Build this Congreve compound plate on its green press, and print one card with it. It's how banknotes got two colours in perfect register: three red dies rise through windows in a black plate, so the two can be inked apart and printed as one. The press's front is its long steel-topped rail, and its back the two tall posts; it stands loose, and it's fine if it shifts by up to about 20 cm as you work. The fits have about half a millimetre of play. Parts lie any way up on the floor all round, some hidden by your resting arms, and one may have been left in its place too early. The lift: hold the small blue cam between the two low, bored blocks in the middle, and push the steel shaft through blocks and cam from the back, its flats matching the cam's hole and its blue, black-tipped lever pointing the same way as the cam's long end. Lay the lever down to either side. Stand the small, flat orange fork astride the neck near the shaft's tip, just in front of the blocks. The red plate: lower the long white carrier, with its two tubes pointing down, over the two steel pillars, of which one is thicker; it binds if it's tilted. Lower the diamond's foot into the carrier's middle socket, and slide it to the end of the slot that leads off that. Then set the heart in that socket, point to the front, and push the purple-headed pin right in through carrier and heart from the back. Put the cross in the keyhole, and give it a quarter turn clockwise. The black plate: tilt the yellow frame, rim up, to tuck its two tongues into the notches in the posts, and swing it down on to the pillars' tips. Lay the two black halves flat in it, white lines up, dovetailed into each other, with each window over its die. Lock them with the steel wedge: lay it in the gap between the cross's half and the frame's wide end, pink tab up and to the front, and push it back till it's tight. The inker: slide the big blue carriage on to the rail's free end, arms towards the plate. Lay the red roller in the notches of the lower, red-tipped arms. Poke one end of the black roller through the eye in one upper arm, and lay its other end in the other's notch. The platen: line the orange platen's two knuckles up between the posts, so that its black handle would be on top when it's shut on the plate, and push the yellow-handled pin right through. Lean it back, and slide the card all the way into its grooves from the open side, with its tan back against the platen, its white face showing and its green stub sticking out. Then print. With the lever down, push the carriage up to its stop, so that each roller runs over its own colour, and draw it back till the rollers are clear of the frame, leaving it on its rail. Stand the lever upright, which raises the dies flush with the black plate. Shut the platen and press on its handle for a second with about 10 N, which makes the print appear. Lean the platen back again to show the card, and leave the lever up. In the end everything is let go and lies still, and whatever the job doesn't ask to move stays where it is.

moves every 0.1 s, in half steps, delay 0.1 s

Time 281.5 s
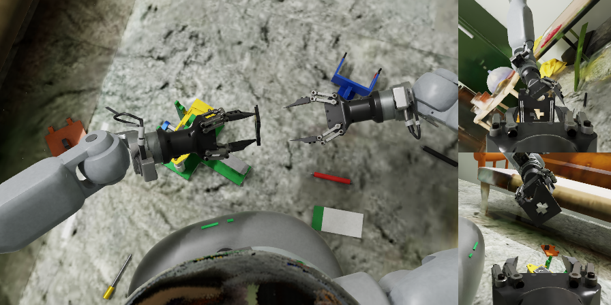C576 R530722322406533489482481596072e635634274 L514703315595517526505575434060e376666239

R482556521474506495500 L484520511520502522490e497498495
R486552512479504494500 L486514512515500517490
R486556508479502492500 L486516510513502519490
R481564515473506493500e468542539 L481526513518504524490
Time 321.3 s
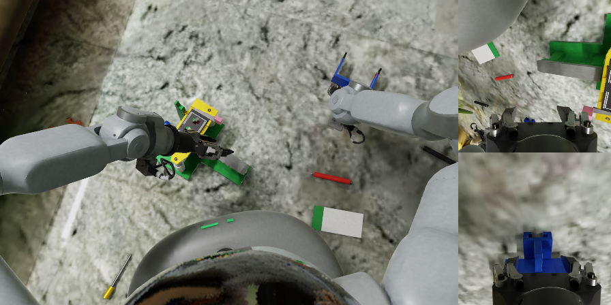C576 R592809376523587544411500545070e602666302 L498760319565575514433548556066e388647271

R504504501
hold
hold
hold
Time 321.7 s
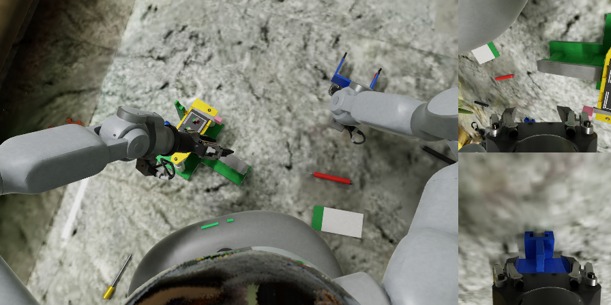C576 R592810376523586545411500545070e601668302 L498760319565575514433548556066e388647271

hold
R504518509
R509536518
R510538520
R510532522
R507520518500502500491
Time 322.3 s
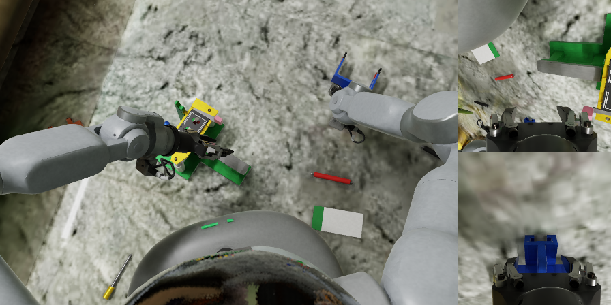C576 R594816378523586545411501545070e597673302 L498760319565575514433548556066e388647271

R504510509500502500491
R500504508502500500493
R501506504
R500504502500500500460
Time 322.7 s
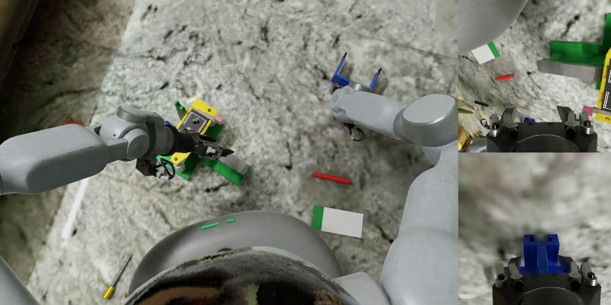C576 R595818380523586545411501545062e594676302 L498760319565575514433548556066e388647271

R498500502500500500460
R498500500500500500460
R500500500500502500460
R500500500500502500460
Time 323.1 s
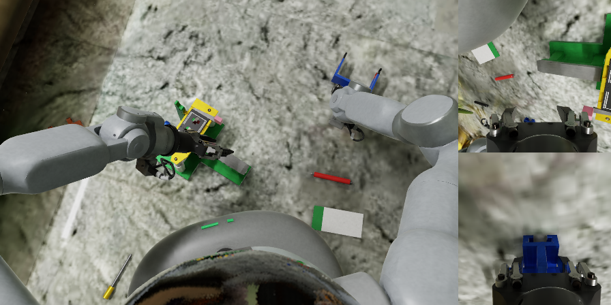C576 R595819380523586545411501545052e594676302 L498760319565575514433548556066e388647271

R500488500
R500474500
R501450504
R505432507
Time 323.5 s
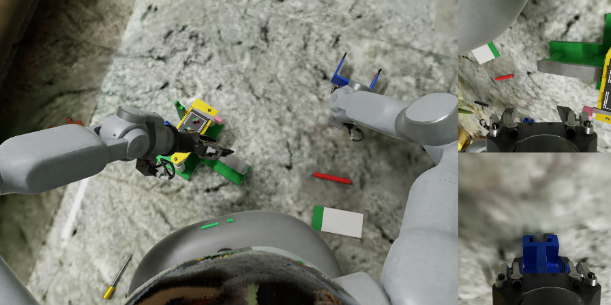C576 R594816380523587544411501546052e596674302 L498760319565575514433548556066e388647271

R505454505
R504482501
hold
R502498500
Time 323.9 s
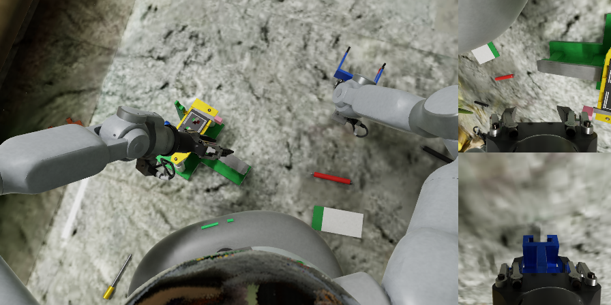C576 R594809380523586545411500546052e600668303 L498760319565575514433548556066e388647271

R504496503
R504496503
R503496505
R503496505
R503496505
R503496505
R503496505
R503496505
R503496505
R502496502
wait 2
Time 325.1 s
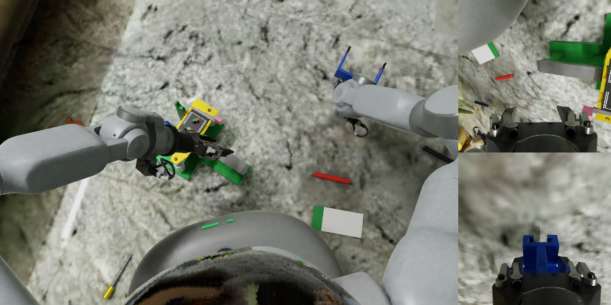C576 R595809381524586545411501546052e600667303 L498760319565575514433548556066e388647271

hold
hold
hold
hold
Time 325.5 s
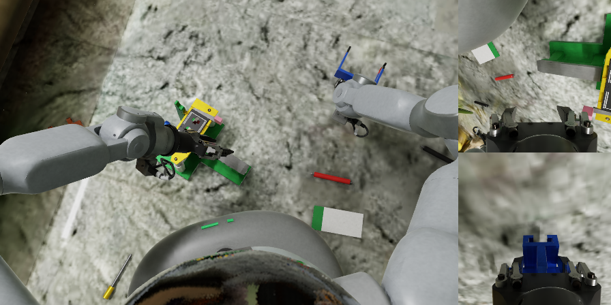C576 R595809380524586545411501546052e601666303 L498760319565575514433548556066e388647271

hold
R493486493496484501490
R486472485490470500490
R480466468490466500490
R468468453490464500490
R457480437489468502490
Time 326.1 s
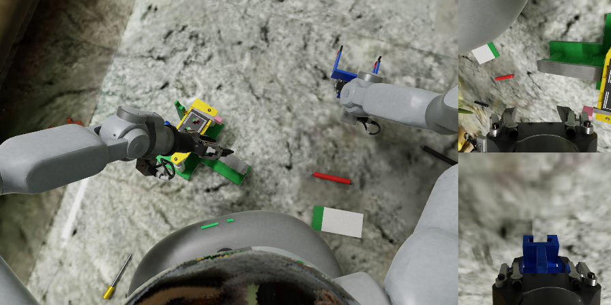C576 R591803378515588545404503527052e606660302 L498760319565575514433548556066e388647271

R455482437491472502490
R458488443493476503490
R457488445496478501490
R454488441496478501490
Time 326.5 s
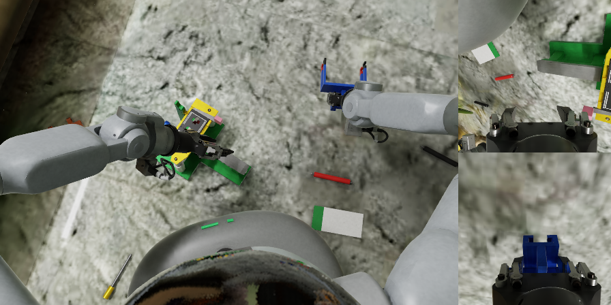C576 R583799367506590543400503507052e611653301 L498760319565575514433548556066e388647271

R449490436493478503490
R469496458496486501490
R469496460498486502490
R460492452498482500490
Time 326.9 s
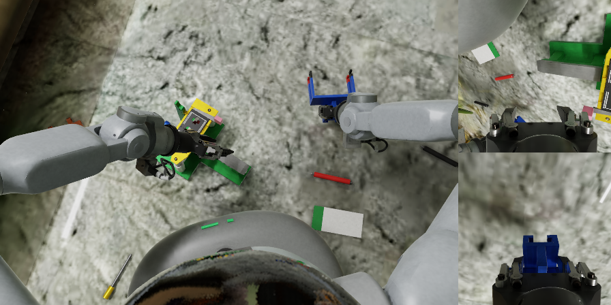C576 R575797358499591541400502494052e613649300 L498760319565575514433548556066e388647271

R447492437496480501490
R465496459498488502490
R467498459498488502490
R460496452498482502490
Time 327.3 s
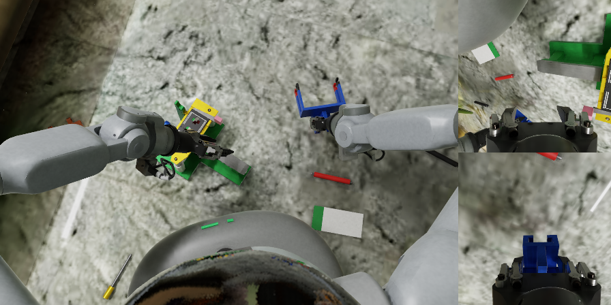C576 R567795350495591540401501483052e614648300 L498760319565575514433548556066e388647271

R445496437498478502490
R465498459498488502490
R465498459498488502490e503506496
R456496453500482502490e500506498
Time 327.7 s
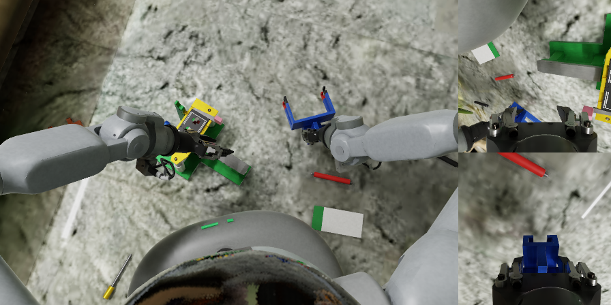C576 R560794341490591539404501472052e614647300 L498760319565575514433548556066e388647271

R442498438497480504490
R463500457498488502490
R461502458498486502490
R454500451500482502490
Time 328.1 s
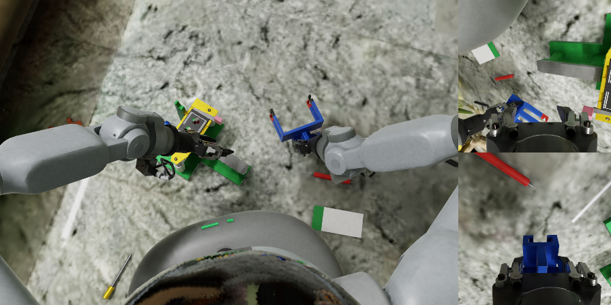C576 R552793333484591538408500462052e613648300 L498760319565575514433548556066e388647271

R441500436500478502490
R462502454498486502490
R461504456498486502490
R454504455502480502490
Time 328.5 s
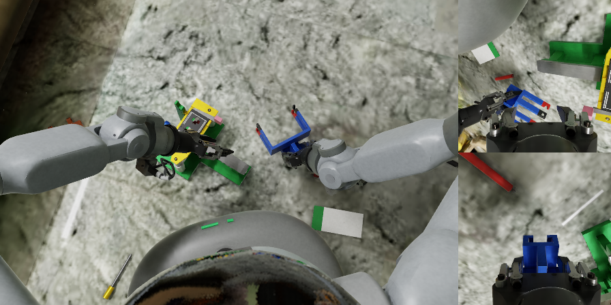C576 R543793325479591536412499452052e611649302 L498760319565575514433548556066e388647271

R438504438500476502490
R461504456498486502490
R459504460500482502490
R451506456504476503490
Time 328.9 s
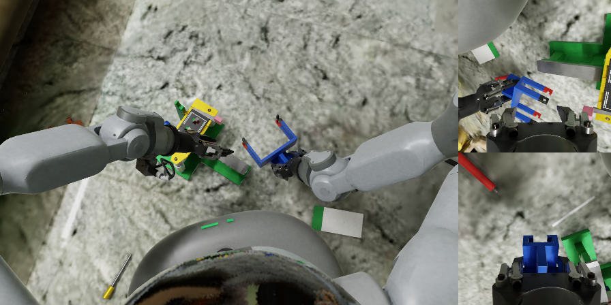C576 R535793318474590534419499441052e607651304 L498760319565575514433548556066e388647271

R445506447501476504490e476522510
R453508457502476502490e480520508
R461508470502478502490
R464508477502482502490
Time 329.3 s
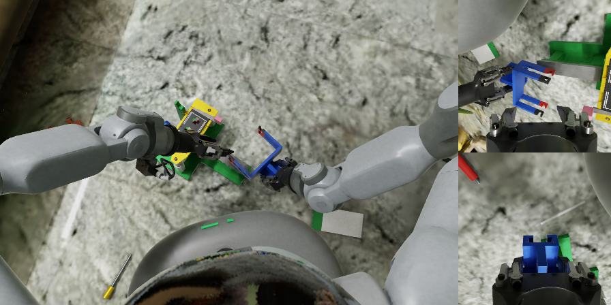C576 R525794310466589532430499428052e603654306 L498760319565575514433548556066e388647271

R475508481502486500490
R485508483500490500490
R488508490502488500490
R487510493502488502490
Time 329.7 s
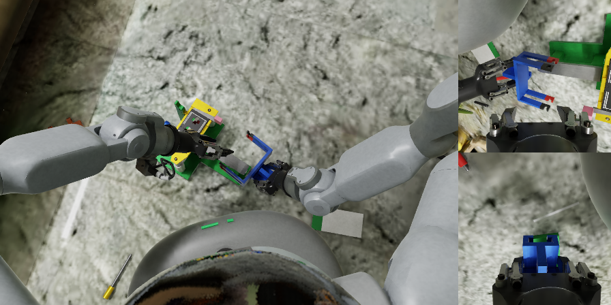C576 R521794308462588530437500422052e600656308 L498760319565575514433548556066e388647271

R487510493502488502490
R487508493502488500490
R485508493502488500490
R485508493502488502490
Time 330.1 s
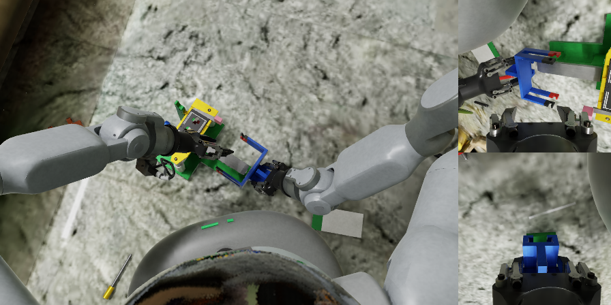C576 R518795308459586529443501418052e598656308 L498760319565575514433548556066e388647271

R493508495500492500490
R499506494
R499504494
R499502496
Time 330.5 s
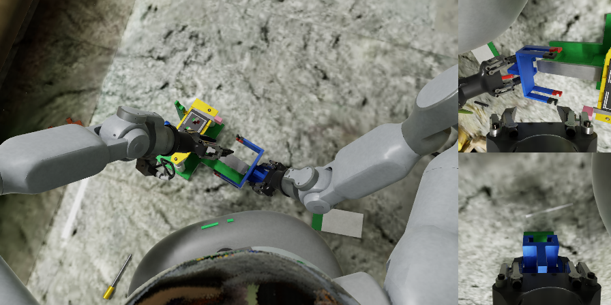C576 R517796308457586528447501415052e596657309 L498760319565575514433548556066e388647271

R499502496
R499502496
R499502496
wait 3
R498500502
R495502503502500502490
R493500505
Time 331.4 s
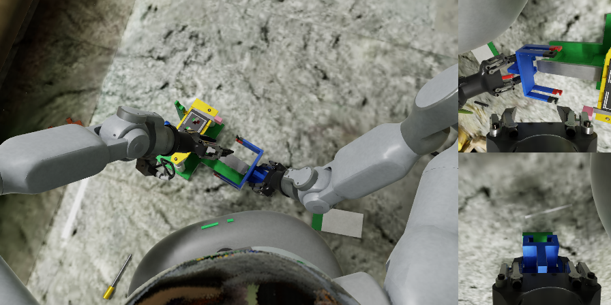C576 R516797307457586527447501415052e596657309 L498760319565575514433548556066e388647271

R493500505
R491498506
R491498506
R489498506
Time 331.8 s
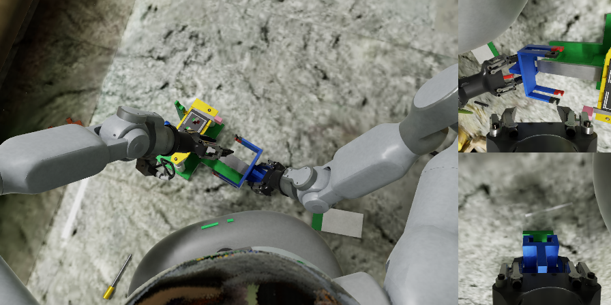C576 R516797308457586528447501415052e596657309 L498760319565575514433548556066e388647271

R489498506
R489498506
R491498506
R493498505
